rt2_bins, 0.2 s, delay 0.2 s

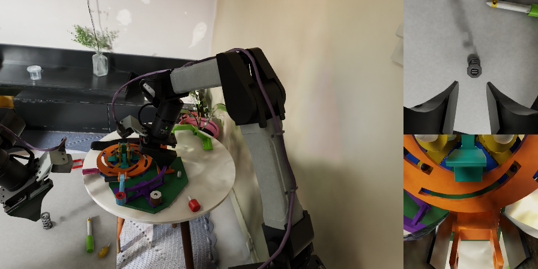R 373 -95 36, -2 32 -95, 100 5 0, 63. L 244 202 18, 15 -47 -87, -96 -28 -1, 38. Camera -269 -20 560, 80 -24 -55, -21 -97 11

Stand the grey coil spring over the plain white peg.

0 128 128 128 128 128 128 69 129 127 126 128 128 127 142
